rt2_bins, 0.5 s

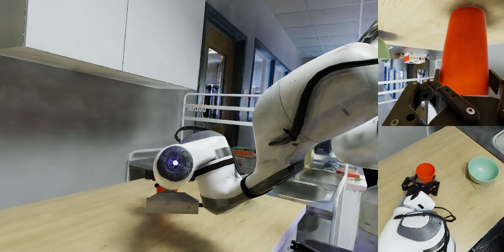R 565 88 98, 60 -73 -33, 77 63 -1, 77. Camera 81 736 307, 55 -84 -4, -83 -55 8

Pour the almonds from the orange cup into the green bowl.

0 113 111 178 118 142 116 147
